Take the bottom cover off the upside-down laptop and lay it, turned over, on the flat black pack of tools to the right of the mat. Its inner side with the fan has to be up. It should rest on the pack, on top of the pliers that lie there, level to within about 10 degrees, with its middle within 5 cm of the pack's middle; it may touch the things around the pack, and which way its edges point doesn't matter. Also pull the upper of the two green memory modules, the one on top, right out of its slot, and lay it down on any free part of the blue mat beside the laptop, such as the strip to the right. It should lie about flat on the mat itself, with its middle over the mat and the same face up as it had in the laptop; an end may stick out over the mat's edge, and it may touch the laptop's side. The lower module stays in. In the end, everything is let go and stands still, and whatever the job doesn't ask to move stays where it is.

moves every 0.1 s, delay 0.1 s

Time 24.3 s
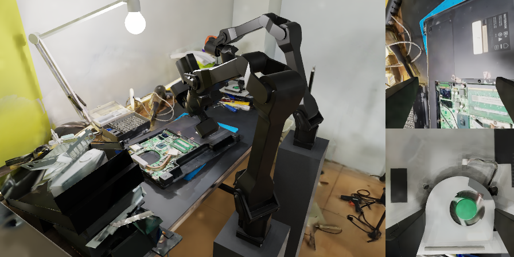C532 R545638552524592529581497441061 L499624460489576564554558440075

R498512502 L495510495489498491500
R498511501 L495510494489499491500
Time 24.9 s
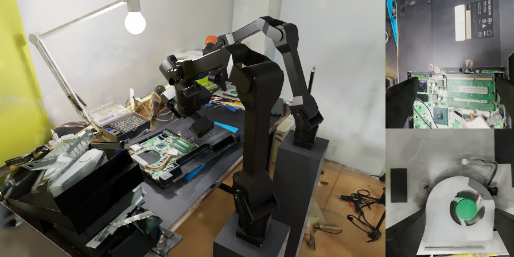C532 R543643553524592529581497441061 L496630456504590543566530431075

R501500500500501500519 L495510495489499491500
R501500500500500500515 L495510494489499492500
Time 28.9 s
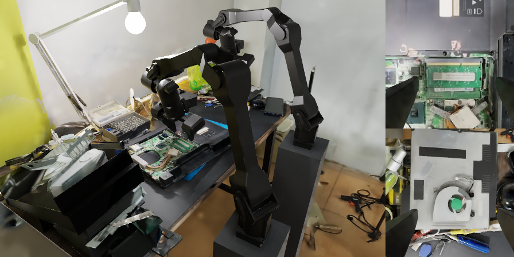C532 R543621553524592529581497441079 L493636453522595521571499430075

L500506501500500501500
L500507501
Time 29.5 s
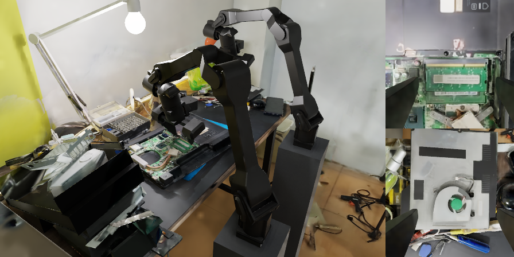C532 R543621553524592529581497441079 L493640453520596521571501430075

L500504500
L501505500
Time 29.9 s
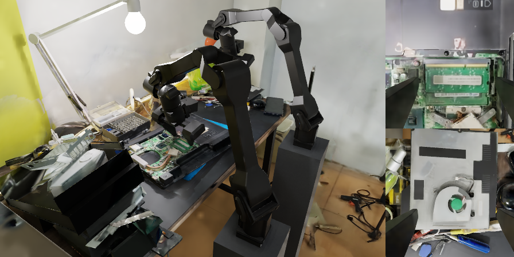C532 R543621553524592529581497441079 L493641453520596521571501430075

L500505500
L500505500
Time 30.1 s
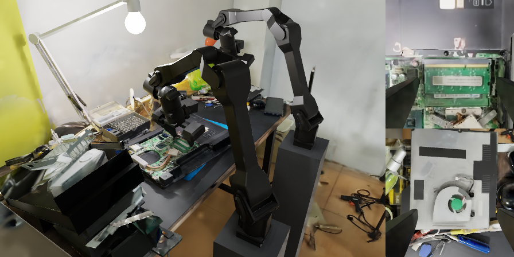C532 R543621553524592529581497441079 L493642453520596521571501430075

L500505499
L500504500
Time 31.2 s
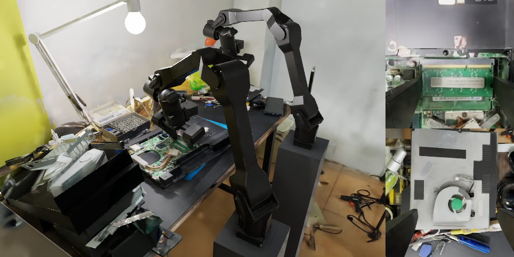C532 R543621553524592529581498441079 L493644453520596521571501430066

hold
hold
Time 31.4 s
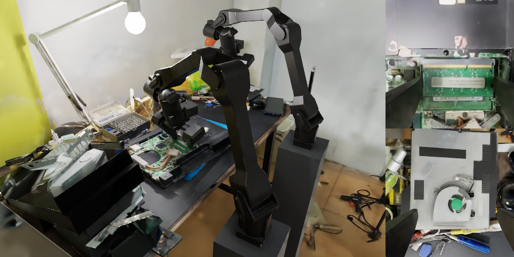C532 R543621553524592529581498441079 L493644453519596521571501430066

hold
L500499500496500503506
L500498500493500507500
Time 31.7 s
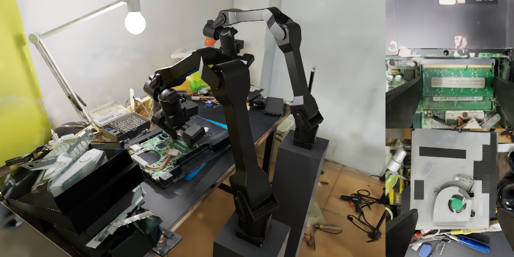C532 R543621553524592529581498441079 L493644453519596521571501430066

L499497501492499509500
L499497499491499509500
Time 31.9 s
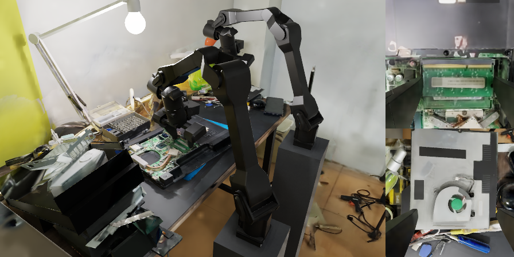C532 R543621553524592530581498441079 L493643453512598514571501430066

L498497498493500507500
L497498496495500505500
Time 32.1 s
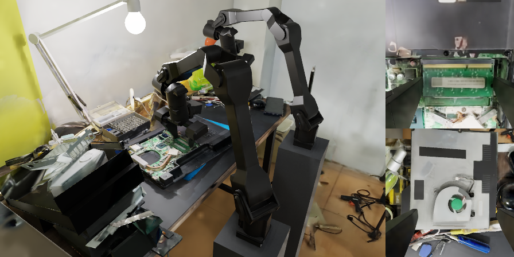C532 R543621553524592530581498441079 L493643453508599510571501430066

L495498495499500502500
L494497495
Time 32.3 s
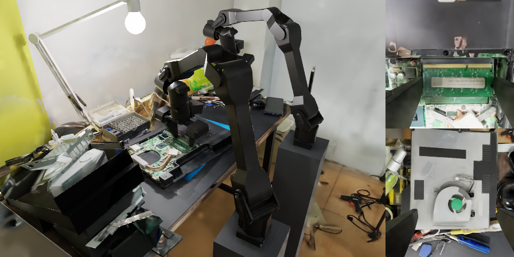C532 R543621553524592530581498441079 L493642453506599508571501429066

L495494495504500496500
L498491498507500492500
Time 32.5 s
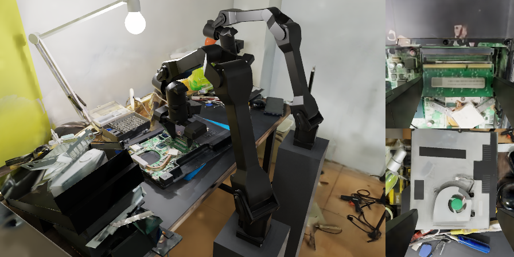C532 R543621553524592530581498441079 L491641451507599508571501430066

L501480502510501490500
L503472504510501490500
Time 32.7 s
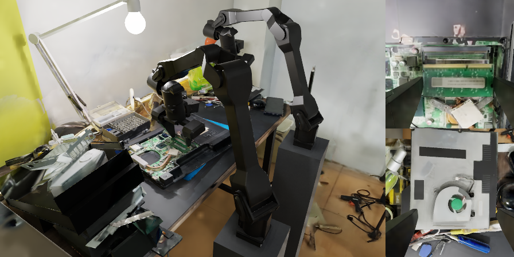C532 R543621553524592530581498441079 L491638451514598515572501430066

L502480503507500494500
L501493501503500498500
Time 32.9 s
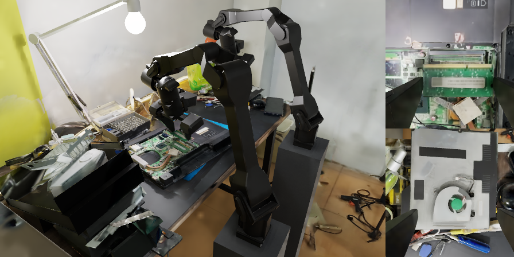C532 R543621553524592530581498441079 L492633452520596521571500430066

hold
hold
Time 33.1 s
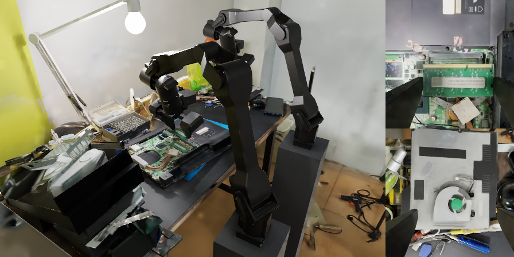C532 R543621553524592530581498441079 L491633452520596521571501430066

hold
L501500504
L507500514499499500500
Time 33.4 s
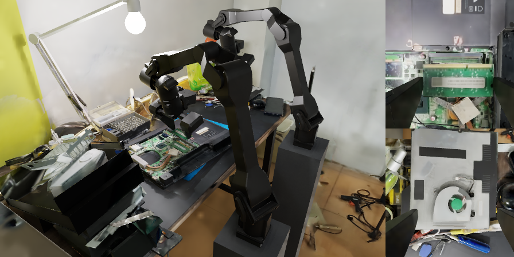C532 R543621553524592530581498441079 L492633452520596521571501430066

L516501528499498500500
L526501541500497501500
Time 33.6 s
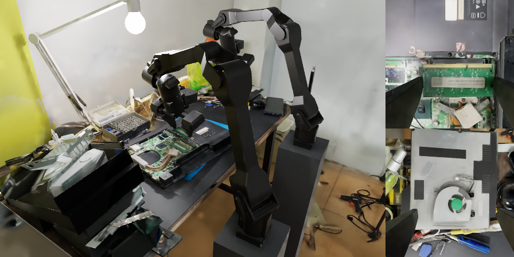C532 R543621553524592530581498441079 L494633457519596520572500431066

L535502548501496501500
L544502552501495500500
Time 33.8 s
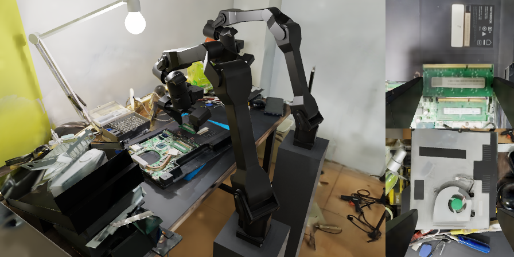C532 R543621553524592530581498441079 L501634467518596521574501432066

L551503552501495500500
L556503549501495499500
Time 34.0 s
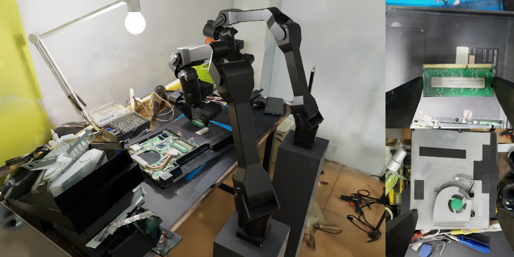C532 R543621553524592530581498441079 L508635474517596521575501434066

L557504543501495499500
L553503535502496499500
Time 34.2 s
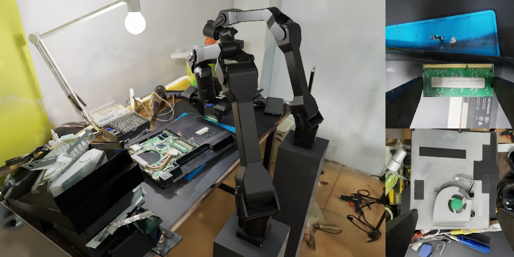C532 R543621553524592530581498441079 L520636484517596522577501437066

L542502525502497499500
L526501514
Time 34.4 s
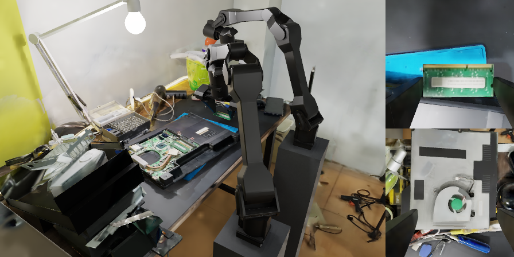C532 R543621553524592530581498441079 L530637490516596523579501439066

L510500506
L502500502
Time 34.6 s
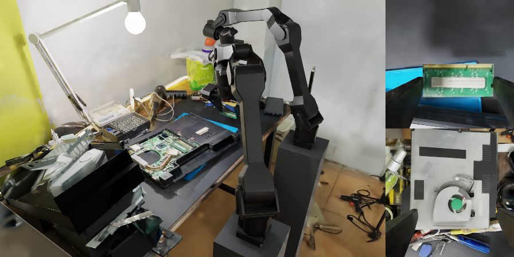C532 R543621553524592530581498441079 L534637492517596524580501440066

hold
hold
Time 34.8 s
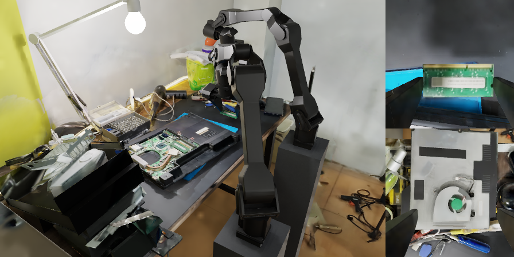C532 R543621553524592530581498441079 L534637493516596524580501440066

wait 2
L500504500
L500509499
L501512499
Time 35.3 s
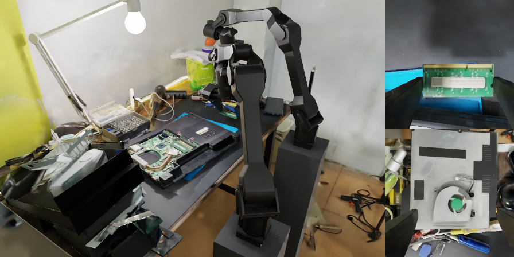C532 R543621553524592530581498441079 L534639492516596524580501440066

L501512500
L500511500
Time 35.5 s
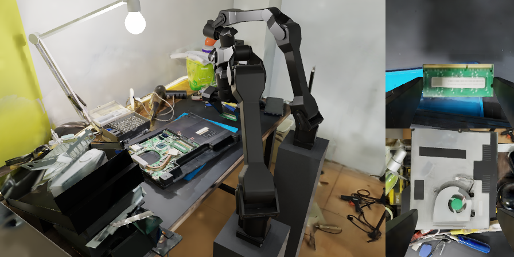C532 R543621553524592530581498441079 L534641492516596524580501440066

L500511500
L500512500500499500500
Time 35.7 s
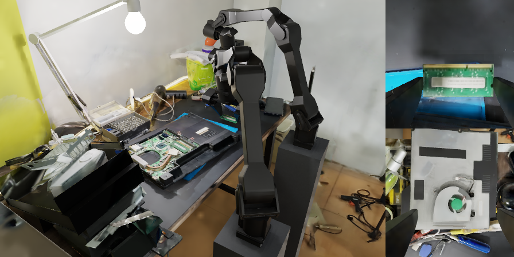C532 R543621553524592530581498441079 L534642492516596524580501440066

L500512499
L501512499
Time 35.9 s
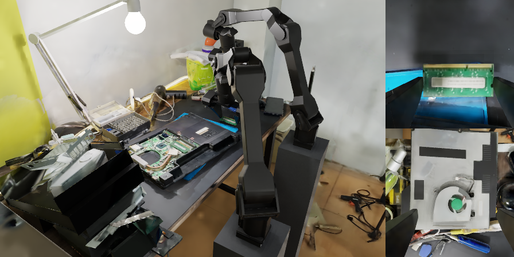C532 R543621553524592530581498441079 L534645492516596524580502440066

L501512500
L500511500
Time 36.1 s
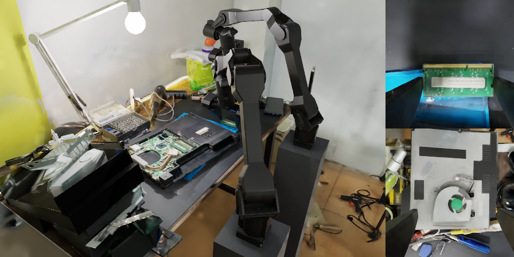C532 R543621553524592530581498441079 L534647492516596524580502440066

L500509500
L500505500500500500514
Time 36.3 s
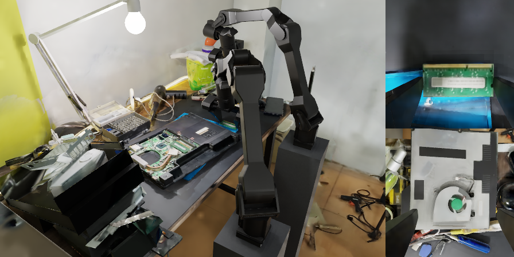C532 R543621553524592530581498441079 L534649492516596524580502440066

L500502500500500500512
L500500500500500500508
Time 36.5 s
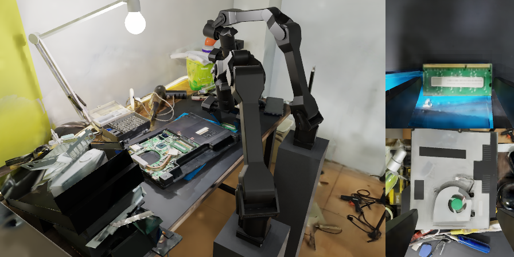C532 R543621553524592530581498441079 L534650492516596524580502440081

hold
hold
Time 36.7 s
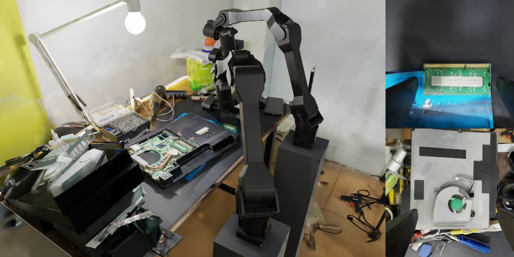C532 R543621553524592530581498441079 L534650492516596524580502440076

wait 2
L500496500
L500492500
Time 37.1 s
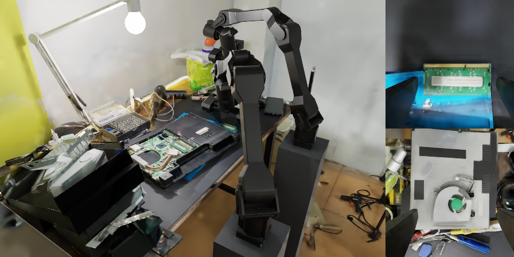C532 R543621553524592530581498441079 L534649492516596524580502440076

L500481498
L501470497
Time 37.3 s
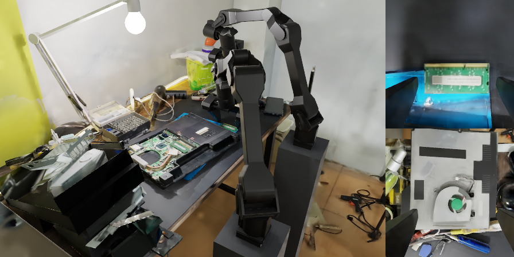C532 R543621553524592530581498441079 L534647492516596524580501440076

L501461490
L501457484
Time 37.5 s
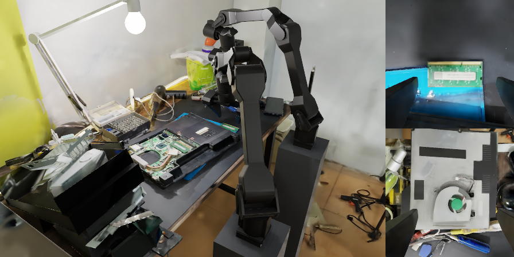C532 R543621553524592530581498441079 L534639491516596524580502440076

L500473489
L500491496
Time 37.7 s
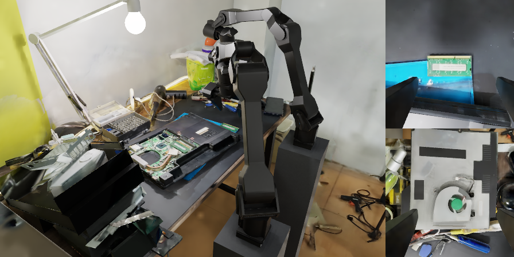C532 R543621553524592530581498441079 L535632488516596524580502440076

L500500500
hold
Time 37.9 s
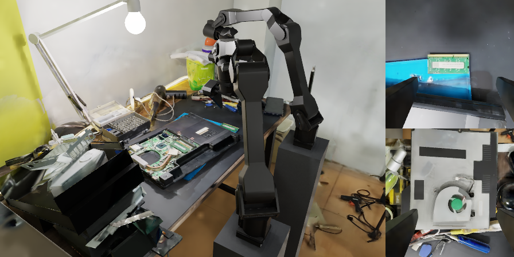C532 R543621553524592530581498441079 L534632488516596524580502440076

hold
hold
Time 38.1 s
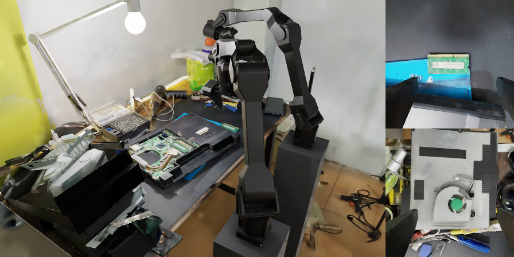C532 R543621553524592530581498441079 L534632488516596524580502440076

hold
hold
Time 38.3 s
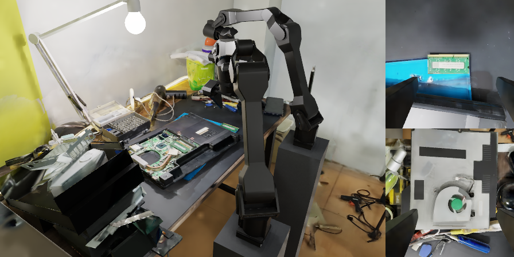C532 R543621553524592530581498441079 L534632488516596524580502440076

hold
hold
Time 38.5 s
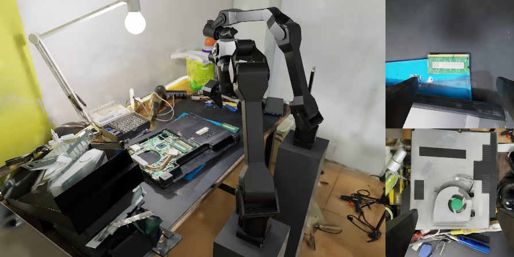C532 R543621553524592530581498441079 L534632488516596524580502440076

hold
hold
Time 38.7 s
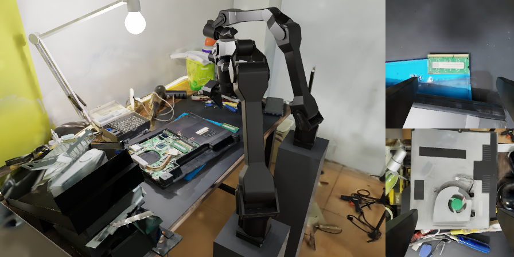C532 R543621553524592530581498441079 L534632488516596524580502440076

hold
hold
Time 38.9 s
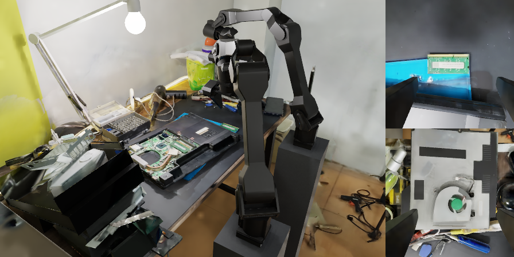C532 R543621553524592530581498441079 L534632488516596524580502440076

hold
hold
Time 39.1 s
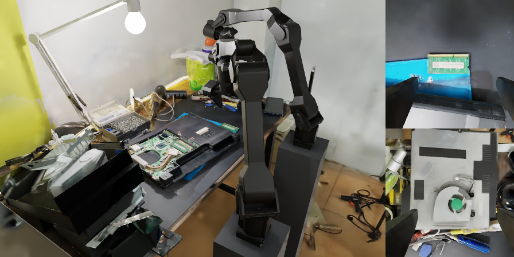C532 R543621553524592530581498441079 L534632488516596524580502440076

done
